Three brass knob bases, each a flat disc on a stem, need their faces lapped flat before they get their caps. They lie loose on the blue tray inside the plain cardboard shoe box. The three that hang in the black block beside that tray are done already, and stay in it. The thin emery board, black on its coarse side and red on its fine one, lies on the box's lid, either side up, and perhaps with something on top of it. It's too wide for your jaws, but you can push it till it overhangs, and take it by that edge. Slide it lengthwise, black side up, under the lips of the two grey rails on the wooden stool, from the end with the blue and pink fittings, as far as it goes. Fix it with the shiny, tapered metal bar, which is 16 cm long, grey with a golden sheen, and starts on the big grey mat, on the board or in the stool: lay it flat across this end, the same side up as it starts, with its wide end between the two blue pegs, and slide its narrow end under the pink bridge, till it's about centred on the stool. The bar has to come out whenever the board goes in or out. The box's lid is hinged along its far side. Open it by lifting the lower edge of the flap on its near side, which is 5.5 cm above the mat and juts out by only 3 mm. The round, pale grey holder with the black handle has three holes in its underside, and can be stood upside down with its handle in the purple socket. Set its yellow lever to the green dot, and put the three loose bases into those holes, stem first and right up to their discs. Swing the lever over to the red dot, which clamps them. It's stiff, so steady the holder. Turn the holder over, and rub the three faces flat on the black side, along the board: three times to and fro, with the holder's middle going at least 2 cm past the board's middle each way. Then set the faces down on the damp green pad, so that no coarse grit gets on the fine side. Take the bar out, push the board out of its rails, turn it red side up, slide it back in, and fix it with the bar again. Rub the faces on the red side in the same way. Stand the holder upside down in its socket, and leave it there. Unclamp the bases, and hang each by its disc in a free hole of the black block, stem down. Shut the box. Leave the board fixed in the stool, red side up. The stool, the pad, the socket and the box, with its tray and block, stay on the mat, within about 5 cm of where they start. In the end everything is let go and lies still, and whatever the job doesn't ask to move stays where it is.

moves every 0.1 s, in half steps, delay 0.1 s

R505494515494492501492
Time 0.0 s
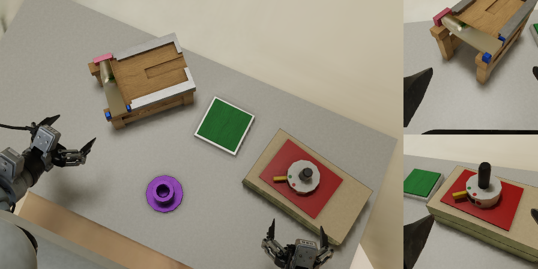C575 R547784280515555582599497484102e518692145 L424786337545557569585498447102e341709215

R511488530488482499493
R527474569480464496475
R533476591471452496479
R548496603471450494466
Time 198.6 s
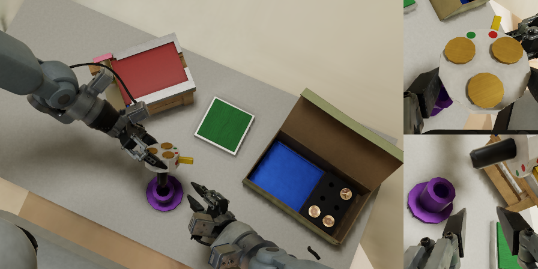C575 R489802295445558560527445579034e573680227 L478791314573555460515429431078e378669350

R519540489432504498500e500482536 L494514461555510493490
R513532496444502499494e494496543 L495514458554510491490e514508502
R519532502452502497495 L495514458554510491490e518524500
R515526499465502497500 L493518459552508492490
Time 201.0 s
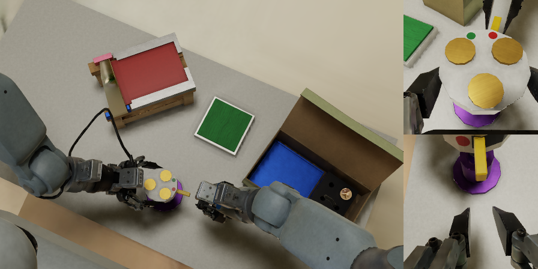C575 R493812291448584517530500596026e572677241 L477803303577563499499499400078e389683348

L498512501
L498512501e488516495
L500512500e486516494
L496516502
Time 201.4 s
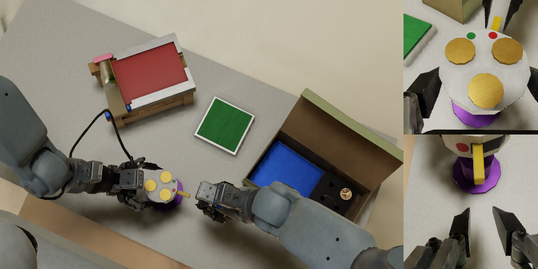C575 R493812291448584517530500596026e572677241 L477805302577563499499499400078e388685347

L499516503
L498514501
L500514500
L500516500
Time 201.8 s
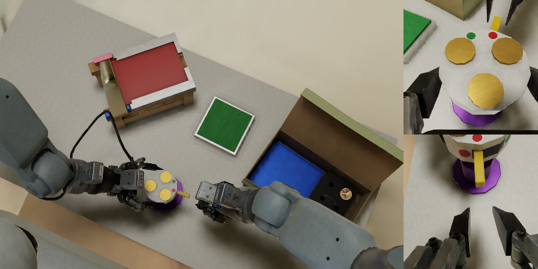C575 R493812291448584517530500596026e572677241 L476808303577563499499499400078e387687347

L498514501e488516495
L500512500e486516494
L498514501
L498514501
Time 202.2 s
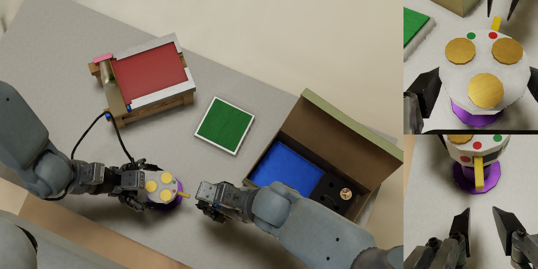C575 R493812291448584517530500596026e572677241 L476810303577563499499499400078e386690346

L498514501
L499514498
L499514498
L500514500
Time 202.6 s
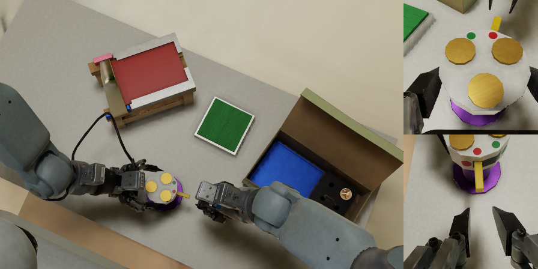C575 R493812291448584517530500596026e572677241 L476813303577563499499499400078e386692345

L500514500e489516492
L500514500e487516491
L498516501
L497516499
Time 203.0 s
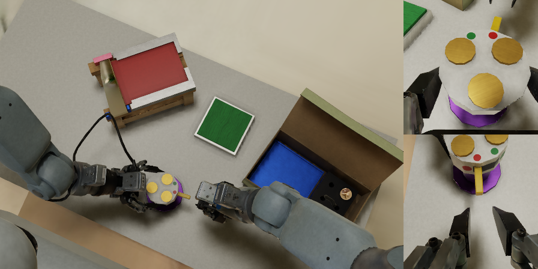C575 R493812291448584517530500596026e572677241 L476816303577563499499499400078e385694344

L497514499
L500512500
L500512500
L500508500
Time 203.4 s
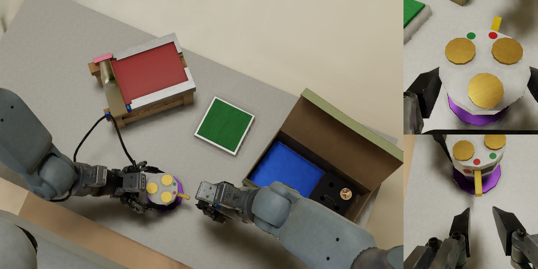C575 R493812291448584517530500596026e572677241 L476818303577563499499499400078e386696343

Le491506495
Le492504497
hold
hold
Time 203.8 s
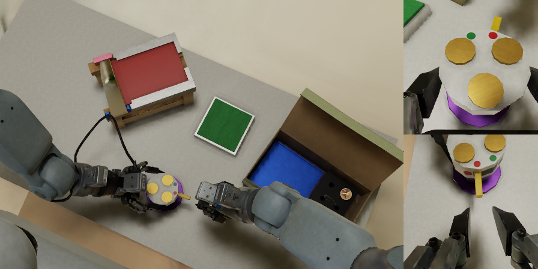C575 R493812291448584517530500596026e571677241 L477819303577563499499499400078e385697342

hold
R483508506
R463516511
R460522513
R469526513
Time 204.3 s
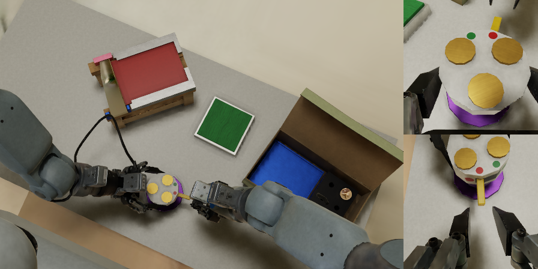C575 R489814291447583516530500596026e570680243 L476819303577563499499499400078e385697342

R484526508500500500494
R488524508502500499493
R497514517502500499490 L498500496
R502502521500500500493 L496500493
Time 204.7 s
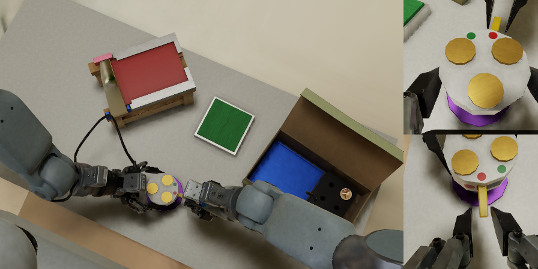C575 R485819292448584516530500596020e568684247 L476819303577563499499499400078e385697342

R505496529502498499500e497506504 L497500488e488508495
R505496529e497506504 L494500483e488510493
R503496534503484501500 L497500484
R504496540504468500500 L500500482
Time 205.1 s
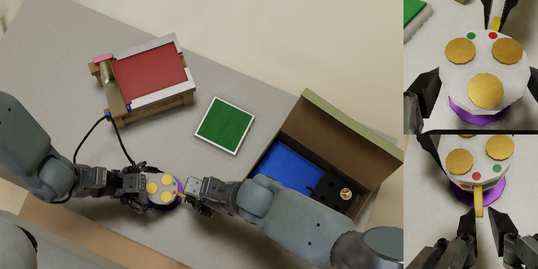C575 R486819294446583513526502597016e567685249 L476819303577563500501500400078e383698342

R506496548505464497500 L502500481
R503496547505464497500 L503500483
R500496545504464500500 L503500483
R497496544504464500500e470506548 L505500482
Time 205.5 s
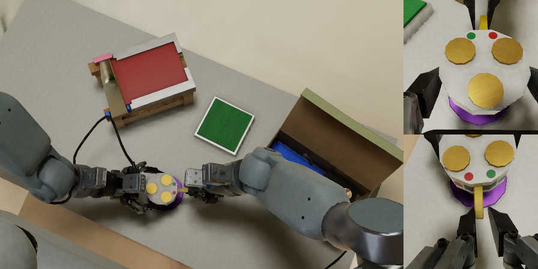C575 R486820298445583498499502600016e562684259 L476819303577563501501500400078e383698342

R494496543504464500500e469508546 L505500482
R489496546504466500500 L507500483
R487494551507478501500 L505500484
R487492551507486501500 L506500481
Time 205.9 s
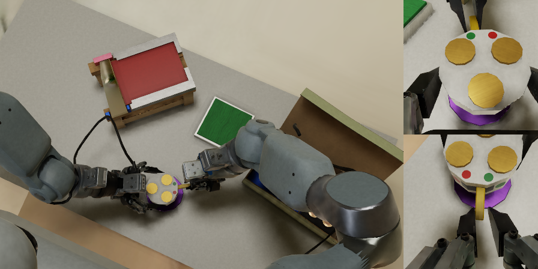C575 R486820301447583483473503596016e556686268 L476819303577564501501500400078e383698342

R490492538505494502500 L506500481
R490492534505500502500 L505500482
R495492513505502502500 L505500487
R498492501505502502500 L502500490
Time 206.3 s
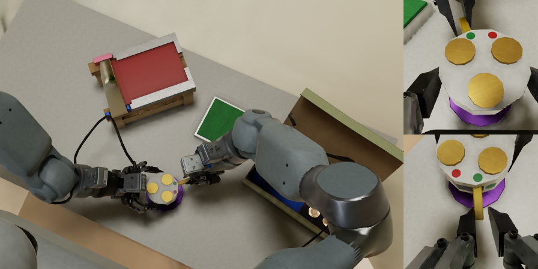C575 R486820303448583481468502595016e554686271 L476819303577564501501500400078e383698342

R499492494 L499500494
R500494491 L497500499
R501498493
hold
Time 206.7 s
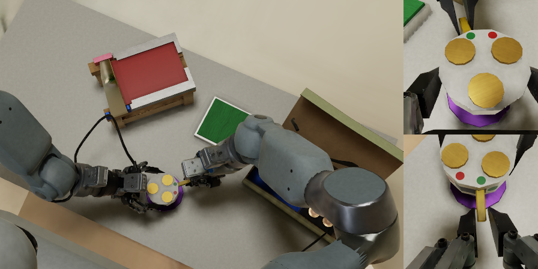C575 R486819302447583483469500595015e556685269 L476819303577563499500499400078e383698342

hold
hold
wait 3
R500500500500500500508 L500500500499500498524
R500500500500500500508 L500500500499500498524
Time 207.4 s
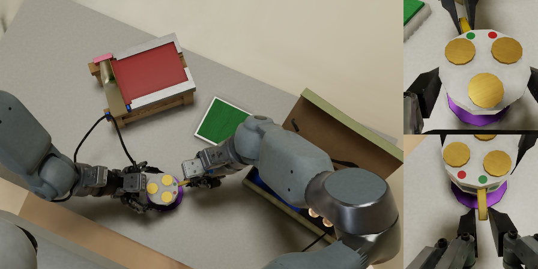C575 R487819302447583483469500595016e556685269 L476819303577563499499499400079e383697342

R500500500500500500506 L500500500500500500521
L499502503501498502507
L497502504
L498502505
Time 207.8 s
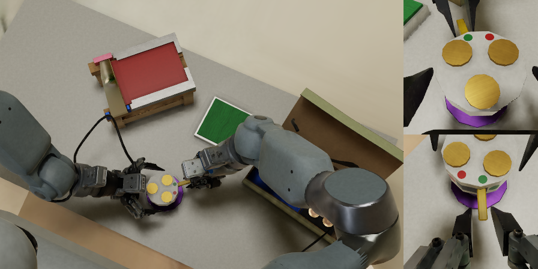C575 R487819302447583483469500595022e556685269 L476819302578563498499498400101e383697342

L498502505
L487488506
L476472505
R501468502500506500500 L454446511
R500438504500510500500 L439426512
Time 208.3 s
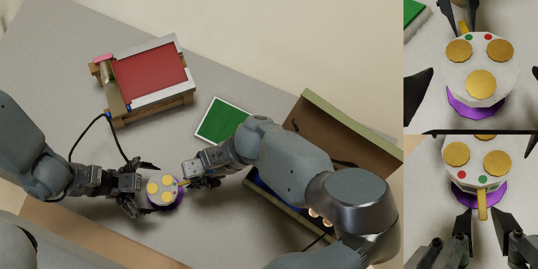C575 R487818302447583484470500595022e557684268 L473814302578563498500498400101e379693343

R488444499502534504506 L424428540502496504500e402420504
R474466488503556505506 L417434558501494506500e389412492
R472482465500562509508 L412440579501490506500
R463482465501562511505e537528386 L414440583501492506500
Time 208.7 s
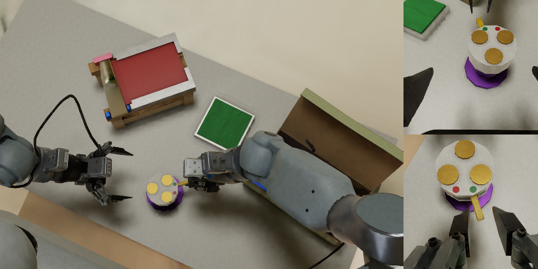C575 R485810302444583502500498600027e565680256 L457801310576565500502498400101e360677342

R464484467500564509507e528534384 L411442586504492507500
R460482468501566511506 L413442590504490507500e379418426
R462482468503564510508 L423450575504492507500e387440415
R465484466500564509506 L437456571504492505500
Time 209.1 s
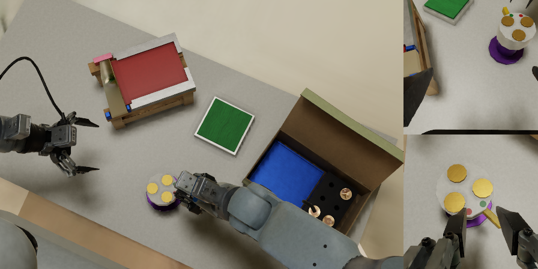C575 R480808298449580531548496588035e570686235 L438789325572569503507498400101e339660333

R466486468500556509507 L459468549504494503500
R469488473499548507505e486542444 L473482536
R477492480498532505500e487534460 L488492517
R482492486500518504500 L495500512
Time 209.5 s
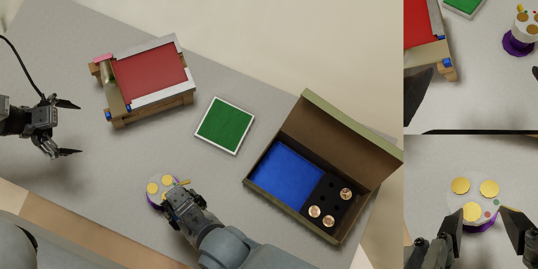C575 R475806294462578549577498563042e569692223 L431784333571570506510499400101e327655322

R494496496501510502500 L496502506
R495498498 L496502506
L495502504
L495502504
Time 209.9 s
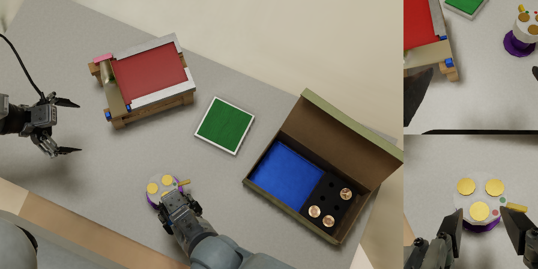C575 R473805293464578552581499558043e568695220 L430783334571570506510499400101e326654321

L495502504
L498502505
L498502505
L497502504
L497504504
L498502505
L498502505
L498502505
L498502505
L498502505
L498502505
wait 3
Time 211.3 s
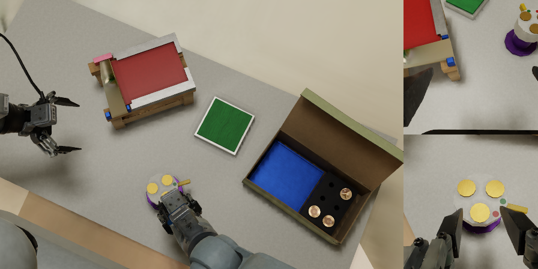C575 R473805293464577552581499558043e568695221 L430783334571570507510500401101e326654321

hold
R498512501
R495522504
R498532505
R501536506
R504532503500500500493
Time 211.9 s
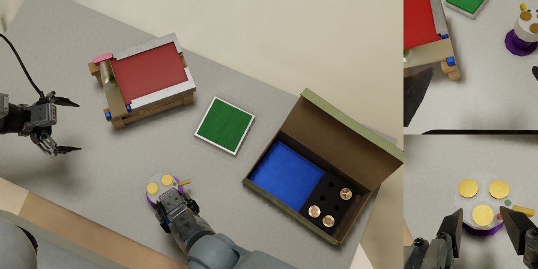C575 R471809294463577552581500558043e567697222 L430784334571570507510500401101e326654321

R504528500500500500493
R505518497499498498460
R503508496499498498462
R503504496499500498474
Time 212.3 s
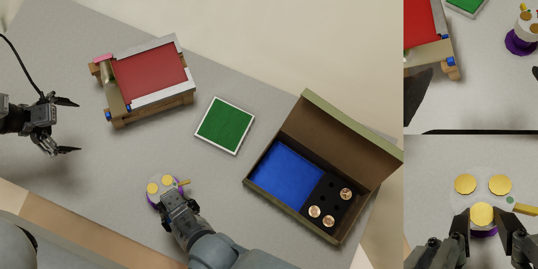C575 R472813294463577552581500558027e566700224 L430784334571570507510500401101e326654321

R503504496499500498474
R502504495500498500474
R502504495
R503504496
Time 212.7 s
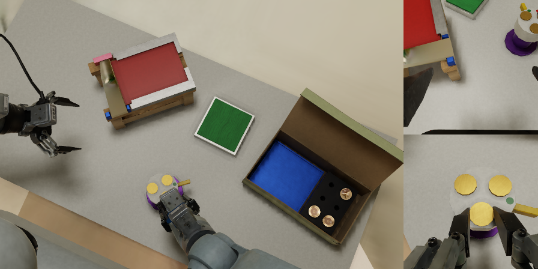C575 R472812295463577552581499558027e566700224 L430784334571570507510500401101e326654321

R505504496
R505504496
R505504496
R505504496
R505504496
R503504496
R503504496
R504502498
R504502498
R504502498
R503502496
R503502496
R501502497
R501502497
R501502497
R501502497
R501502497
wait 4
R502490499
R502478499
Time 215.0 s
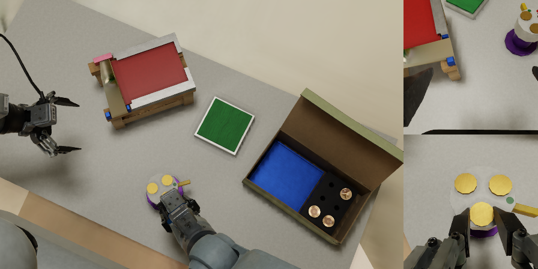C575 R472812294463577552581499559027e566699223 L430784334571570507510500401101e326654321

R500468500
R498462501
R509452505
R521440507
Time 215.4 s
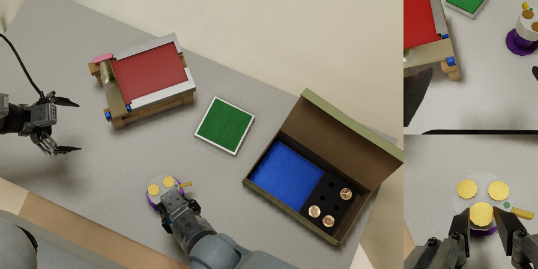C575 R473807293463578551581499559027e568695221 L430784334571570507510500401101e326654321

R572454516501502502490
R613468525
R642478531504506498490e514438429
R644480530505506497490e505448433
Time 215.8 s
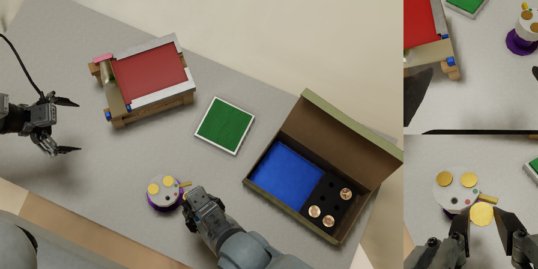C575 R489801293463578550581501558027e572684212 L430784334571570507510500401101e326654321

R638484528504504500490
R642490526
R645492531505504497490
R646498531505504497490
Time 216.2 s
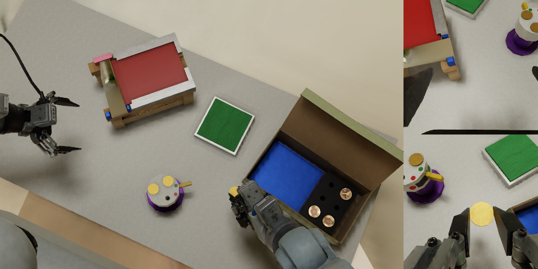C575 R516799296463578551582501557027e573675203 L430784334571570507510500401101e326654321

R644506525
R648510525e497512499
R648516525504504498490e497522508
R644520525504504498490
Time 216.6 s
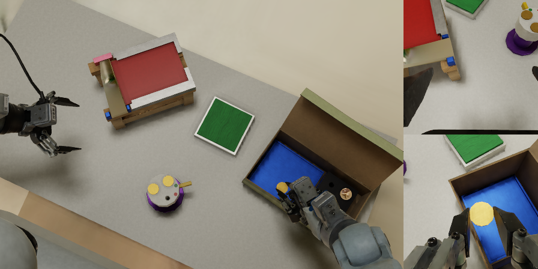C575 R545802299464577552583501556027e573675202 L430784334571570507510500401101e326654321

R640524522
R643522523504504498490
R607528523504504498490
R572540516
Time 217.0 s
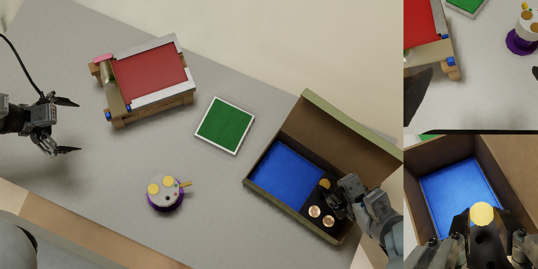C575 R571807302465577553584501554027e572681209 L430784334571570507510500401101e326654321

R525540510e488544526
R510532506e488534512
R501512506
R497500508
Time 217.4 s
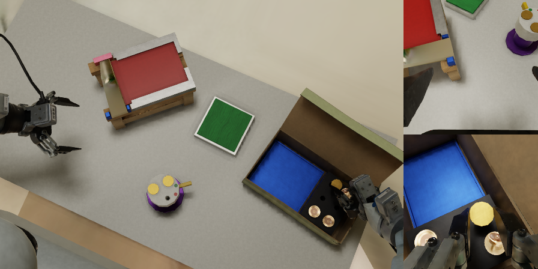C575 R577815302466578553584500554027e571688214 L430784334571570507510500401101e326654321

R496494511
R496494511
R494494510
R494494510
R494494510
R495492512
R495492512
R495494512
R495494512
R495492512
R494492510
R495492509
R496494511
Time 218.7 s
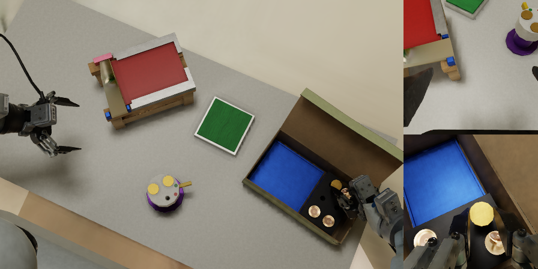C575 R577815302466578553584500553027e570689214 L430784334571570507510500401101e326654321

R498494510
R496494511
R495492512
R495492512
